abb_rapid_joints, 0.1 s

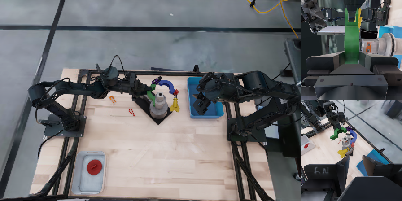R joints 7 81 105 -84 27 37, 53 -164 359, 42 48 -77, 77 -63 2, 32. L joints 31 87 39 46 37 -91, 114 38 255, -12 -99 -2, -3 2 -100, 24. Camera -297 23 1031, 42 1 -91, 3 -100 1
T_ROB_R: MoveAbsJ [6.8,80.9,105.0,-83.8,27.0,36.5], vmax, fine, tool0;
T_ROB_R: g_MoveTo 31.7;
T_ROB_L: MoveAbsJ [30.6,86.5,39.2,46.2,36.5,-91.0], vmax, fine, tool0;
T_ROB_L: g_MoveTo 23.8;

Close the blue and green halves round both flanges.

T_ROB_L: MoveAbsJ [30.8,87.4,38.7,47.6,36.7,-91.0], vmax, fine, tool0;
T_ROB_L: g_MoveTo 0.1;
